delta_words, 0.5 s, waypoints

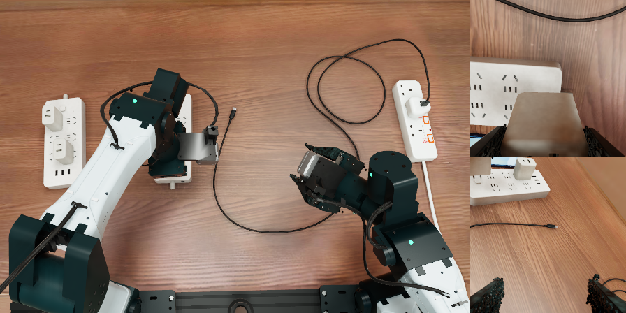R 132 709 208, -62 51 60, 44 -40 80, 55. L -118 786 237, 8 100 1, 7 0 -100, 48. Camera 905, 0 95 30, 100 0 0

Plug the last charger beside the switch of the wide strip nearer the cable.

R right 2 down 1 near 1 tipright 1 open 1 L left 8 down 9 away 8 tipaway 1 cw 2 tipleft 4 close 43
